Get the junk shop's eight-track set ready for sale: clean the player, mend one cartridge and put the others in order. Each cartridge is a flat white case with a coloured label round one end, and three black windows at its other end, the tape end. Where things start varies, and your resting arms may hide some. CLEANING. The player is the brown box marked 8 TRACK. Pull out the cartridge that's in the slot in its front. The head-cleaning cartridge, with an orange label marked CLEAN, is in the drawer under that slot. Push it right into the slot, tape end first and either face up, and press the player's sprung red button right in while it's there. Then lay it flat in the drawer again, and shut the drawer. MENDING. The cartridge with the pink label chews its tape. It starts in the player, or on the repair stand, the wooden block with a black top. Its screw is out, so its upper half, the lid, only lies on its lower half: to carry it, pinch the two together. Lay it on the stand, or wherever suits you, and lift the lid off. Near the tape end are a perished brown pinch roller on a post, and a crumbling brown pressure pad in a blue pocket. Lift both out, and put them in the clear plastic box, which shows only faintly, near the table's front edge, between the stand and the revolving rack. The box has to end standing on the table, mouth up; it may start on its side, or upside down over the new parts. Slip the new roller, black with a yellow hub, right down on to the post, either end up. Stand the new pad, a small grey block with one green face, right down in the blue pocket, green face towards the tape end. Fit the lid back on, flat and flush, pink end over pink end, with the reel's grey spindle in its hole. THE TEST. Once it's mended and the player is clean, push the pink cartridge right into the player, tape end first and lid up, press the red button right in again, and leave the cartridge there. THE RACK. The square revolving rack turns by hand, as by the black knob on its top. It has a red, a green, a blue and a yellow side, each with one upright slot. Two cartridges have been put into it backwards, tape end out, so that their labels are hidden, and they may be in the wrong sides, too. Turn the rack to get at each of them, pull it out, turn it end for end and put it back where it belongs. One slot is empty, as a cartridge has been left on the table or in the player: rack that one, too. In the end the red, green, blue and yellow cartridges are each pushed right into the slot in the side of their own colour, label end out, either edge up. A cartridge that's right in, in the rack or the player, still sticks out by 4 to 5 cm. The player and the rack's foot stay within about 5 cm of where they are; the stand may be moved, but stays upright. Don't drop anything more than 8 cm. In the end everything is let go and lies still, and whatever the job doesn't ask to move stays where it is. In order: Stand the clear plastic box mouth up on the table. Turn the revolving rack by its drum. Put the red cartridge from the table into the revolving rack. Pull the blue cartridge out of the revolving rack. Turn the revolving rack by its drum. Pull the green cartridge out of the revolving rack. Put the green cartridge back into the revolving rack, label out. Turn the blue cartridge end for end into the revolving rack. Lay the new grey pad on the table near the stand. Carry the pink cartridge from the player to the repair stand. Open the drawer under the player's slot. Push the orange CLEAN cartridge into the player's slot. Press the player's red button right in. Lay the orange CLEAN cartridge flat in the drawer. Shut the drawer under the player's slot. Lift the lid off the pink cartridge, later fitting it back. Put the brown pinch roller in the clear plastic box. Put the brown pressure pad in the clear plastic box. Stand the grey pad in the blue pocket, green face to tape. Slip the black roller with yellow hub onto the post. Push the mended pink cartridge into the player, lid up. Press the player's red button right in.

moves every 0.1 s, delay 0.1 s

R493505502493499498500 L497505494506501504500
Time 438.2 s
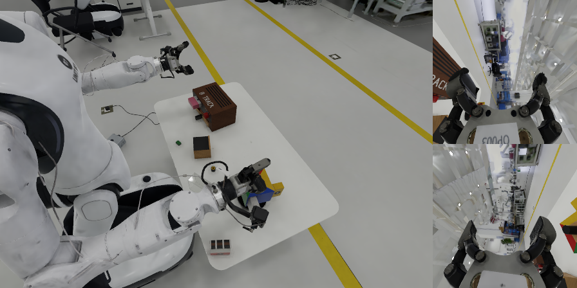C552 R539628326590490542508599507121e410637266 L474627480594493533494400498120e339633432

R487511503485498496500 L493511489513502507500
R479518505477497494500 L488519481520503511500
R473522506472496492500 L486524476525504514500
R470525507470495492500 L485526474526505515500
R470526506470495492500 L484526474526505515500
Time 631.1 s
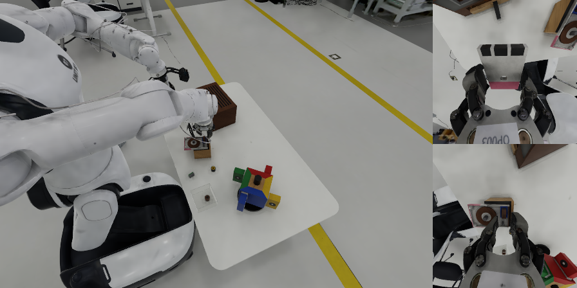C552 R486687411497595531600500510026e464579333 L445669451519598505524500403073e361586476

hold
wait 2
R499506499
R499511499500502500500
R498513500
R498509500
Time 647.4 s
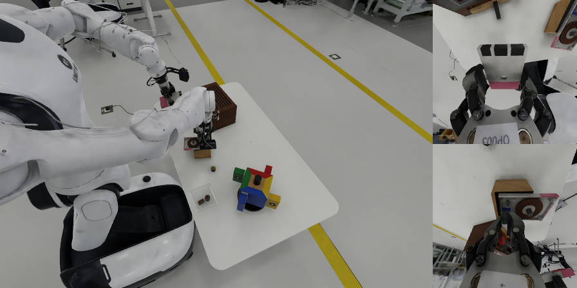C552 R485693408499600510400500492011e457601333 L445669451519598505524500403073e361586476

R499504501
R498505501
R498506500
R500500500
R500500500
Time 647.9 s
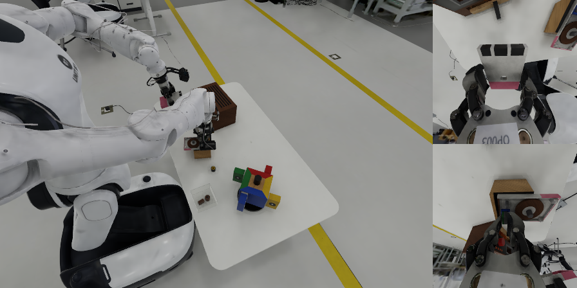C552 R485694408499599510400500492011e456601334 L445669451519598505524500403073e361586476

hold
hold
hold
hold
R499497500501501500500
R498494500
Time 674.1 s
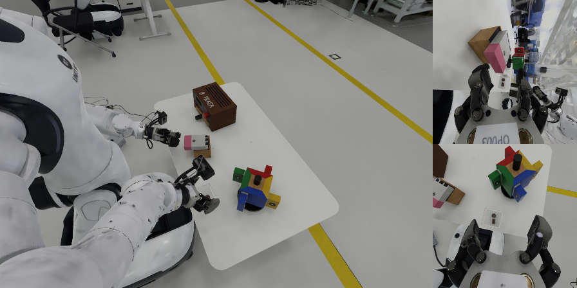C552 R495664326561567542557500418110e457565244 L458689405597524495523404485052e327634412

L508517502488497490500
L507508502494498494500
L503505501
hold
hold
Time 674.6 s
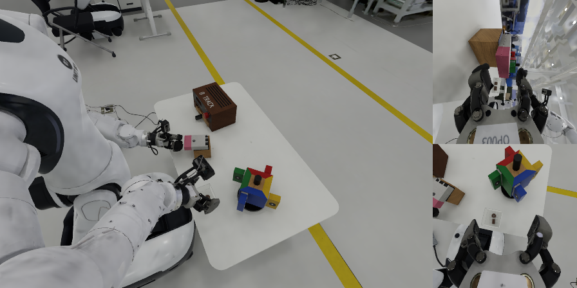C552 R495664326561567542557500418110e457565244 L460694405599510497510401500052e336638409

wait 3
L508500500
L514501500
L516501500
L510501499
L507501498
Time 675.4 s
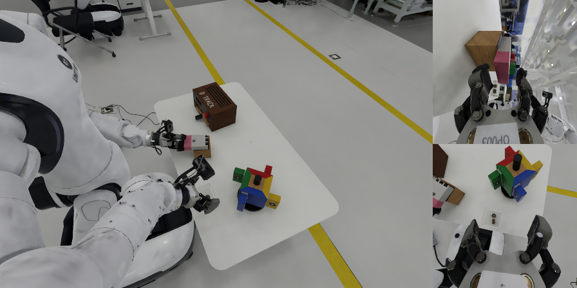C552 R495664326561567542557500418110e457565244 L465694406599510497510400500052e340639408

L507502498
L508502498
L508501498
L507501498
L507501498500499500500
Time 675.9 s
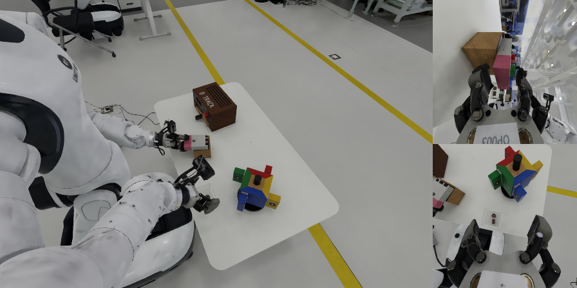C552 R495664326561567542557500418110e457565244 L468695406599510498510400500052e343639408

L504501498500499501460
L502501499500500501460
L500500500500500500473
L500500500500500500485
L499500500500500500485
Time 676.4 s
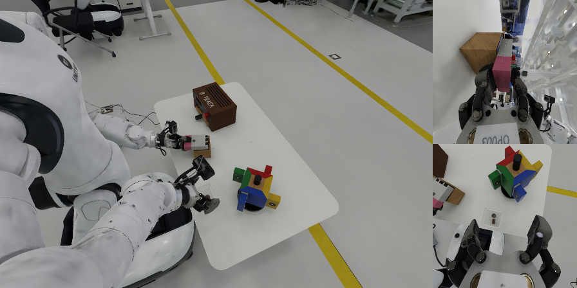C552 R495664326561567542557500418110e457565244 L470695405599511498511401500028e344640408

L499500500500500500485
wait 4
L497492504
L495484508500499500490
L492484520501496499490
L489489531500494499490
L489494533500494500490
L488494532501495500490
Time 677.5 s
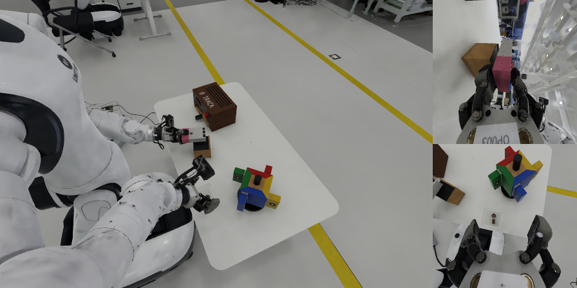C552 R495664326561567542557500418110e457565244 L465690416599511505511401501028e338638410

L488493533500495500490
L487494536500494501490
L492496523501496500490
L491497523501496500490
L488497530500495500490
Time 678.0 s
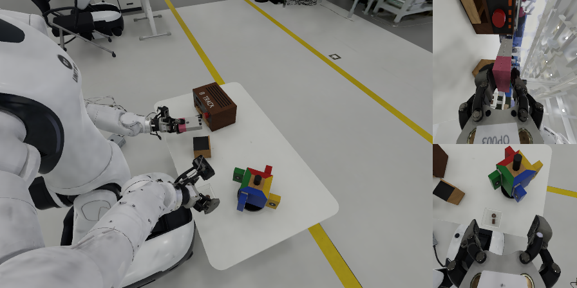C552 R495664326561567542557500418110e457565244 L460687429599511513511401502028e333636413

L486497537500494500490
L492498523500497500490
L492499523501497500490
L490499530501495499490
L487500537500493500490
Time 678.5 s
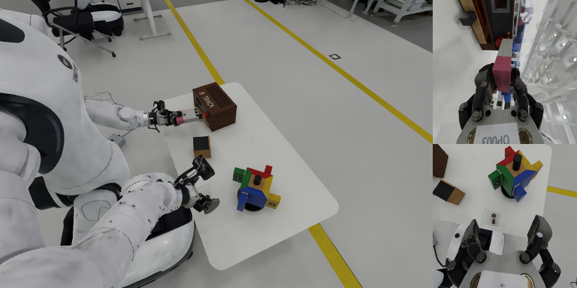C552 R495664326561567542557500418110e457565244 L455686442597511520511401503028e330635415

L492501523500496500490
L495503522501496500490
L496505525500495500490
L496502527500494500490
L497501522501495499490
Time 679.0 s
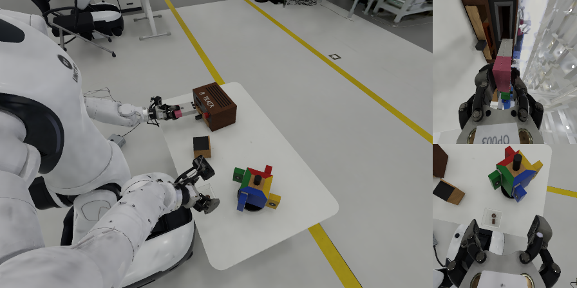C552 R495664326561567542557500418110e457565244 L451688456595512530511401504028e331635417

L498501518501496499490
L501502514500496500490
L504502511500496500490
L505502509500497499490
L504502508500497499490
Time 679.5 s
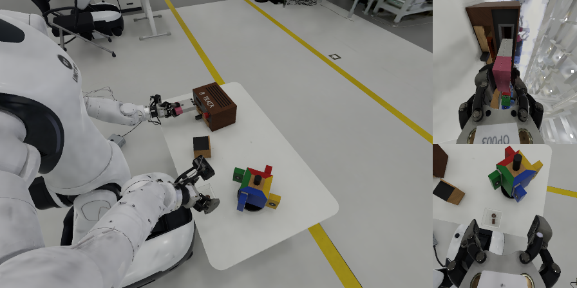C552 R495664326561567542557500418110e457565244 L451690462593511535510401505028e333636417

L504502508500497499490
L504501507500497500490
L503501507501497500490
L502499504
L502499502
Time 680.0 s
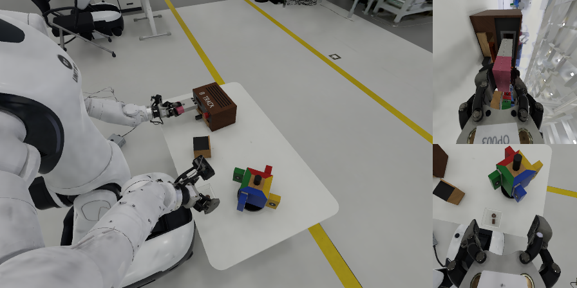C552 R495664326561567542557500418110e457565244 L452692465591511539510401505028e336637417

L502498502
L502498502
L501498501
L501498501
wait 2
L503500502
L505500504500499498490
L505501503
L505502502
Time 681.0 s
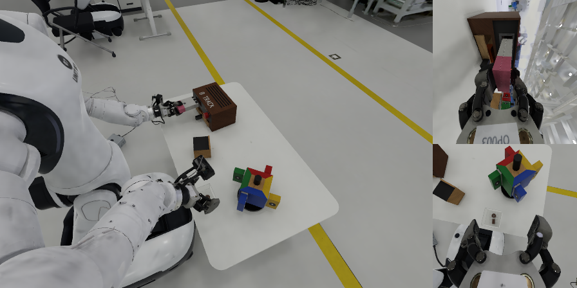C552 R495664326561567542557500418110e457565244 L454691467591509541508400504028e338637417

L506501502
L504500501
hold
hold
hold
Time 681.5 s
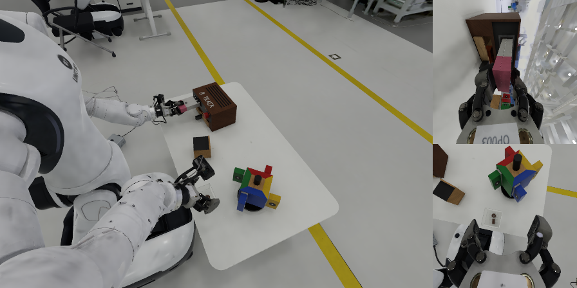C552 R495664326561567542557500418110e457565244 L455691467591509541508400504028e340638417

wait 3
L502501500
L504502501
L506501502
L506499502
L506499502
L506499502
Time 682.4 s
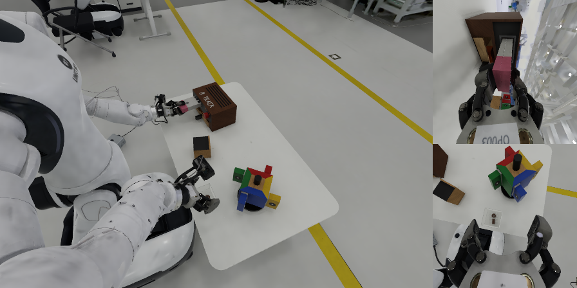C552 R495664326561567542557500418110e457565244 L457692468591510540508400505028e342638418

L506499503
L507499503
L505500502
L506500502
L506500503
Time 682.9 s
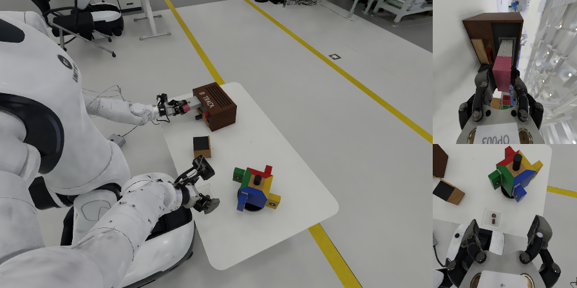C552 R495664326561567542557500418110e457565244 L459692469591510540509400505028e344638419

L506499503
L506499503
L507499503
L506499503
L506500503
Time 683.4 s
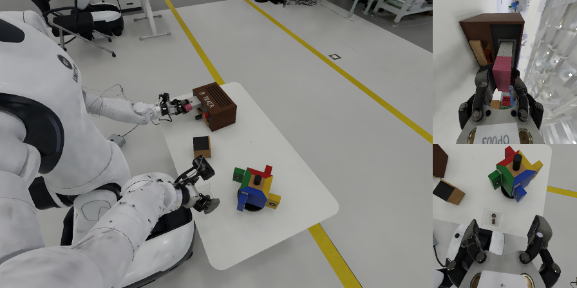C552 R495664326561567542557500418110e457565244 L462692471591510540508400505028e347639420

L507500503
L508499504
L507499503
L506499503
L507500503
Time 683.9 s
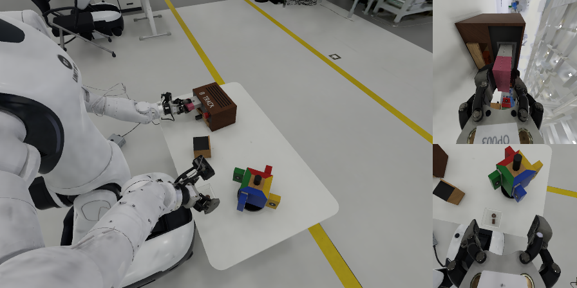C552 R495664326561567542557500418110e457565244 L465692473591510540508400505028e350639421

L508499504
L507499503
L506500503
L507500503
L507499504
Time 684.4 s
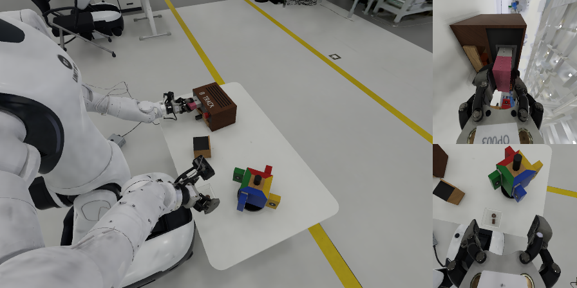C552 R495664326561567542557500418110e457565244 L468692474591509540508400505028e353639422

L506499503
L505500502
L505500502
L505499502
L505499502
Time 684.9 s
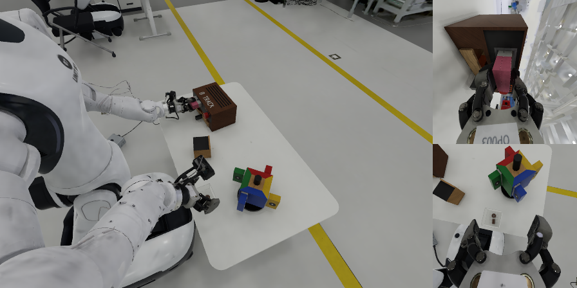C552 R495664326561567542557500418110e457565244 L471692475591509540508400505028e356639423

L503500501
L500500500
hold
hold
hold
L500500500500500500521
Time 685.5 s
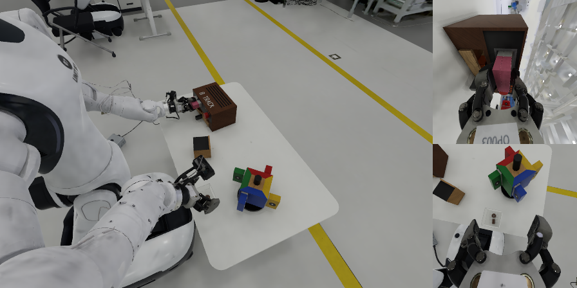C552 R495664326561567542557500418110e457565244 L471692476591509540508400504028e357639423

L500500500500500500521
L500500500500500500515
hold
hold
hold
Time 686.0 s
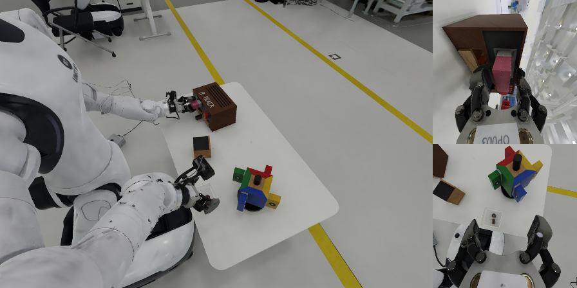C552 R495664326561567542557500418110e457565244 L471692476591509540508400504047e355639422

hold
L489500495
L478498490
L472498482500500501493
L474495477500501502493
L482495480
L491495476500501501484
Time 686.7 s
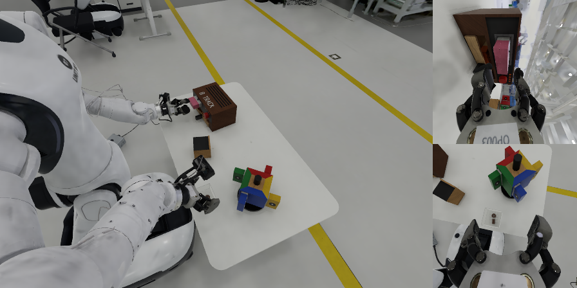C552 R495664326561567542557500418110e457565244 L461690467591510539509401505041e344639417

L498495468500501502484
L501495463499502502491
L510498466499502501482
L518502469499502502483
L522503471499502502491
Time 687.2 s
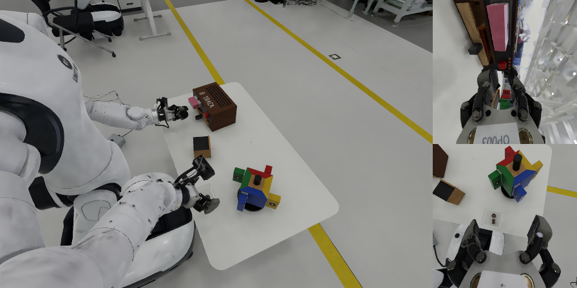C552 R495664326561567542557500418110e457565244 L463689453592514537513401505014e340638412

L525504484499502501490
L525507493499501501491
L523506498
L519505498500501501500
L514504499
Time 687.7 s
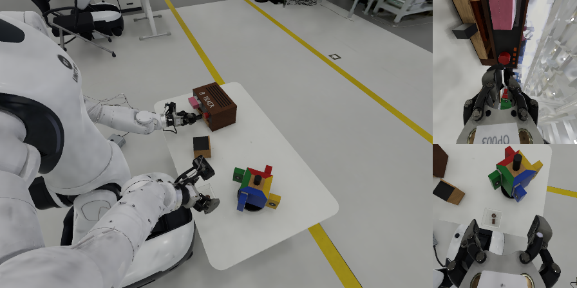C552 R495664326561567542557500418110e457565244 L474692446592516535515401506000e349640410

L511502501
L510502501
L509502502
L508502501500501500500
L508502501
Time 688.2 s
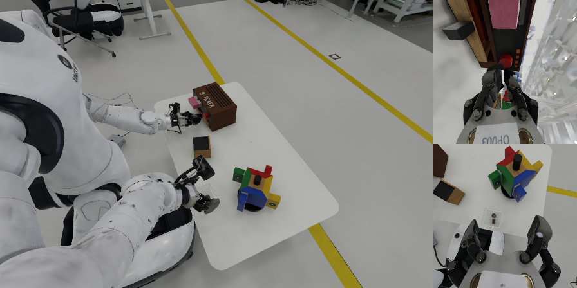C552 R495664326561567542557500418110e457565244 L479694447592517534516401506000e355641411

L508501502
L506501501
L503500500
hold
hold
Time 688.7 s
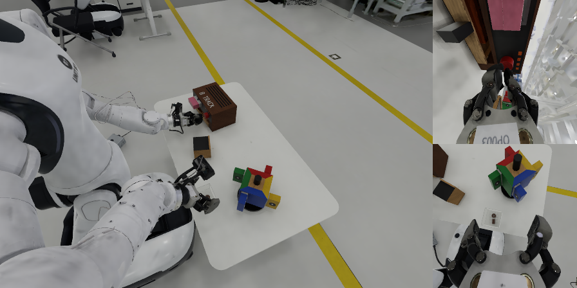C552 R495664326561567542557500418110e457565244 L481694448592517534516401506000e358641412

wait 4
L503500501500501501500
L506500503
L506499505
L505500505
L504500504
L504500504
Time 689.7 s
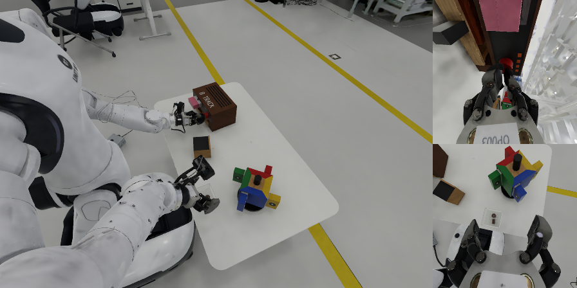C552 R495664326561567542557500418110e457565244 L484694449593518533517402506000e360641413

L504500504
L503500503
L504500503
L504500504
L504499504
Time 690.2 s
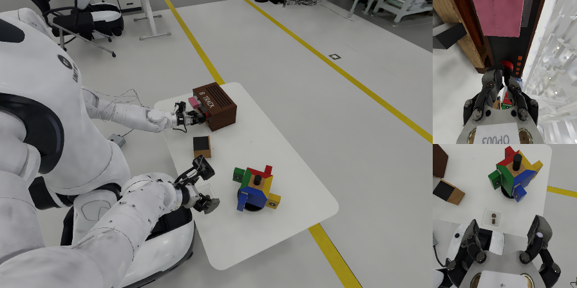C552 R495664326561567542557500418110e457565244 L486694450593518533517402506000e362640414

L502499503
L501498503
L501498503
L501498503
L501498503
L501498503
L501498503
L501498503
L502498503
L503498504
L503497504
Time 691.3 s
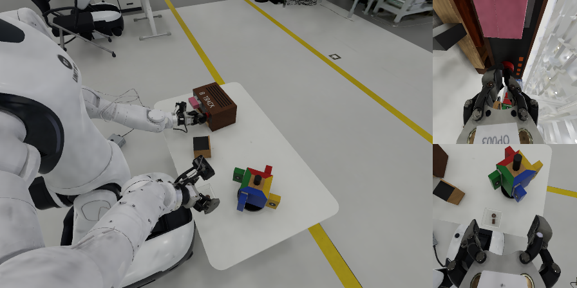C552 R495664326561567542557500418110e457565244 L486695450593518532517402506000e362640414

L502497504
L502497503
L502497503
L501497504
L501497504
L501497503
L501497503
L492497499
L482497494
L475497492500499500523
L473497493500499501523
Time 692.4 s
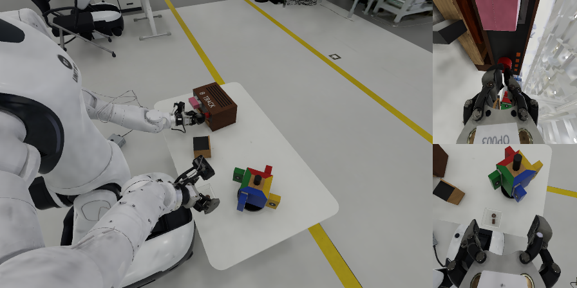C552 R495664326561567542557500418110e457565244 L483693448593517533516402506003e358640413

L471490497500500501540
L470485501500500500526
L470479505501500500538
L469477505501500501527
L468472507501500500539
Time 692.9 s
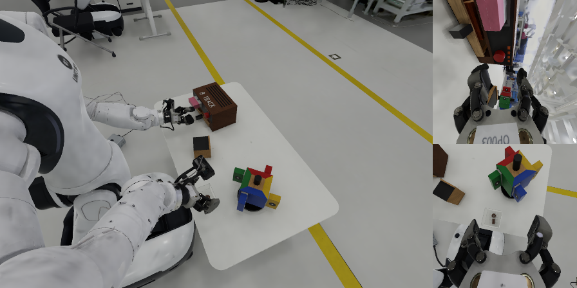C552 R495664326561567542557500418110e457565244 L470685447593518533517402506062e342639411

L468471508500500500526
L467470509500499500530
L466467509501499500518
L471474507501500501510
L476480505
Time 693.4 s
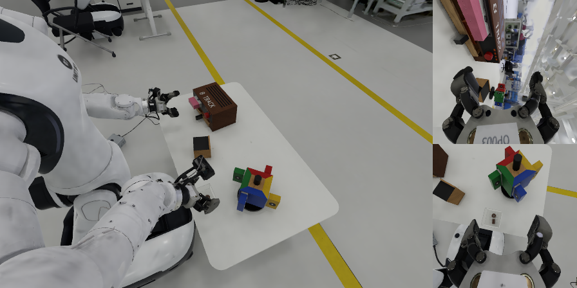C552 R495664326561567542557500418110e457565244 L455670450593518533516402506109e324632411

L486490502
L494498501
L498501501
hold
hold
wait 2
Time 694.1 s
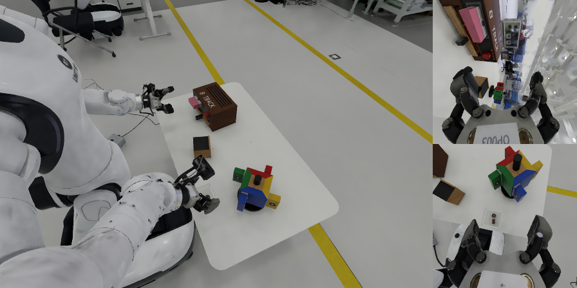C552 R495664326561567542557500418110e457565244 L450666451593518533517402506109e319629412

hold
hold
hold
hold
hold
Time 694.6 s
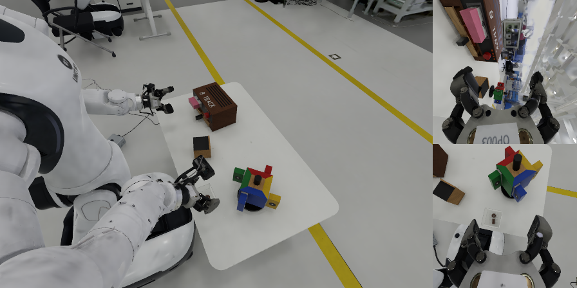C552 R495664326561567542557500418110e457565244 L450666451593518533517402506109e318629412

hold
hold
hold
hold
hold
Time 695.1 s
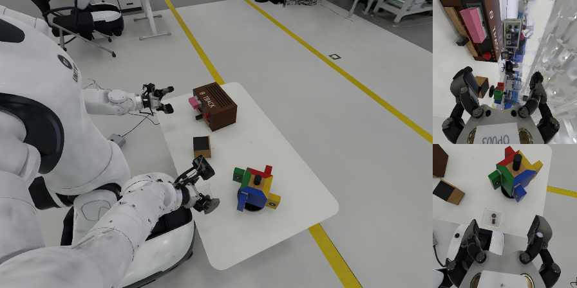C552 R495664326561567542557500418110e457565244 L450666451593518533517402506109e318629412

hold
hold
hold
hold
hold
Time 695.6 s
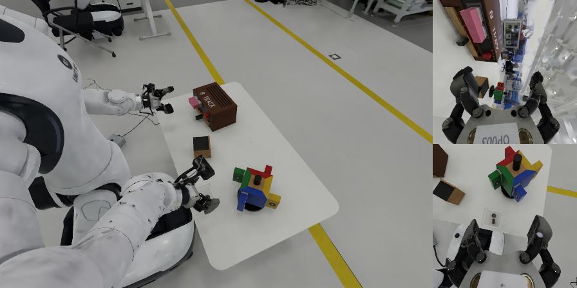C552 R495664326561567542557500418110e457565244 L450666451593518533517402506109e318629412

done
